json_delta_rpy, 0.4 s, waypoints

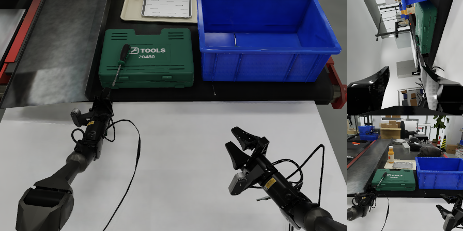R 441 -175 199, 86 51 -1, -9 13 -99, 57. L 689 196 101, 99 -15 -3, -3 0 -100, 35. Camera 1 1 883, 61 -2 -79, -3 -100 1

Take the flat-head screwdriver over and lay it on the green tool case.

{"right": {"position": {"x": 0.1, "y": 0.0, "z": 0.1}, "grip": 0.67}, "left": {"position": {"x": -19.4, "y": 3.5, "z": 7.1}, "rotation": {"roll": 0.5, "pitch": 0.0, "yaw": 0.3}, "grip": 0.42}}
